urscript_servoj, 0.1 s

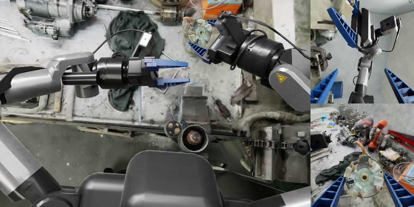R joints 78 -129 -96 -110 53 -27 61, 486 -104 321, 52 70 -50, 83 -56 8, 76. L joints 84 150 79 -111 57 -48 -36, 350 -61 361, 5 -98 17, 7 17 98, 100. Camera 148 -2 983, 19 1 -98, 8 -100 0
servoj([1.3665, -2.2523, -1.6815, -1.9113, 0.9236, -0.4788, 1.0731]) # right
rq_move(64) # right
servoj([1.4677, 2.6249, 1.3723, -1.9401, 1.0002, -0.8320, -0.6228]) # left
rq_move(2) # left

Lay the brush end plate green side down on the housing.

rq_move(167) # right
servoj([1.6728, 2.8053, 1.4674, -1.7642, 1.2116, -0.8708, -0.8152]) # left
rq_move(0) # left
